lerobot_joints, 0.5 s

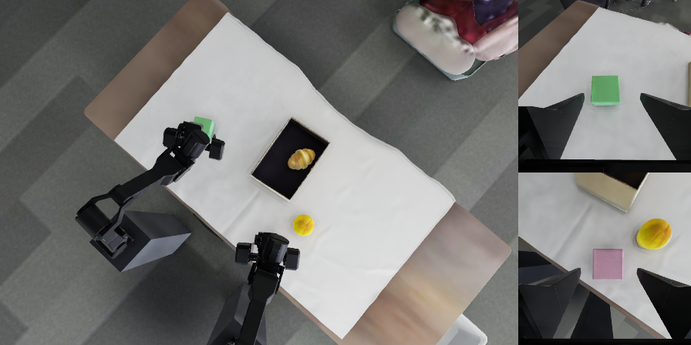R joints 22 93 52 -30 -5 -13, 304 -110 106, 27 20 -94, 59 -81 0, 86. L joints -2 104 54 -4 -18 -24, 423 291 104, 56 30 -77, 47 -88 0, 85. Camera 347 -40 1464, 8 8 -99, 68 -74 0
{"right_j1.pos": 22.3, "right_j2.pos": 93.2, "right_j3.pos": 51.7, "right_j4.pos": -29.5, "right_j5.pos": -4.6, "right_j6.pos": -12.9, "right_grip.pos": 100, "left_j1.pos": -1.7, "left_j2.pos": 103.8, "left_j3.pos": 53.8, "left_j4.pos": -4.0, "left_j5.pos": -18.4, "left_j6.pos": -24.1, "left_grip.pos": 99}

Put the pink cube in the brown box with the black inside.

{"right_j1.pos": 22.1, "right_j2.pos": 93.5, "right_j3.pos": 50.6, "right_j4.pos": -27.4, "right_j5.pos": -4.9, "right_j6.pos": -13.2, "right_grip.pos": 100, "left_j1.pos": -0.8, "left_j2.pos": 103.3, "left_j3.pos": 53.0, "left_j4.pos": -3.7, "left_j5.pos": -18.3, "left_j6.pos": -24.1, "left_grip.pos": 99}
